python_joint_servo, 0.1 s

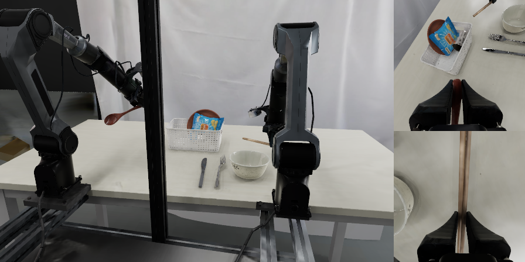R joints 1 107 -65 2 53 -61, 334 -295 66, -1 0 -100, 86 -51 -1, 12. L joints -8 75 -45 -49 40 97, 300 143 196, 44 -54 -72, -89 -36 -27, 11. Camera -616 -167 413, 94 14 -31, 15 -99 0
right.servo_j([0.024, 1.870, -1.141, 0.032, 0.932, -1.071])
right.gripper.move(0.012)
left.servo_j([-0.136, 1.308, -0.780, -0.854, 0.701, 1.701])
left.gripper.move(0.011)

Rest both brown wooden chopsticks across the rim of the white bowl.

right.servo_j([0.098, 1.750, -1.006, 0.020, 0.920, -1.125])
right.gripper.move(0.000)
left.gripper.move(0.000)
